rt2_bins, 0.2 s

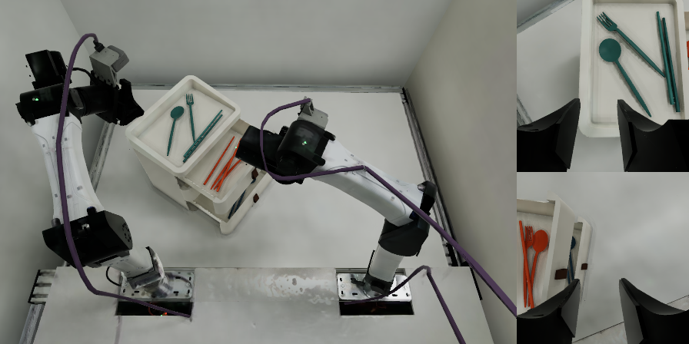R 225 -46 308, 70 -20 -69, -40 -91 -14, 39. L 348 332 361, 70 -49 -52, -56 -83 3, 40. Camera -182 37 964, 50 -1 -87, 0 -100 2

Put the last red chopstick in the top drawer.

0 128 128 128 128 128 128 142 128 128 128 128 128 128 142
